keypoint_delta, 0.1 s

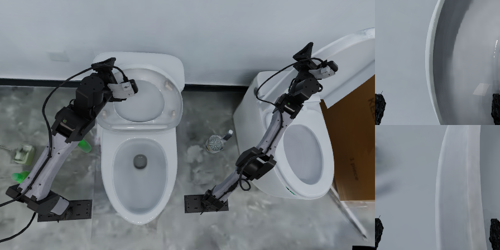R 624 706 554, 42 -28 86, 87 41 -29, 94. L -101 758 425, 33 33 88, 34 83 -44, 94. Camera 1591, 17 93 31, 98 -18 0

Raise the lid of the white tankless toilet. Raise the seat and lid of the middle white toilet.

R509519512522508502507509490 L506488510515474509516475492
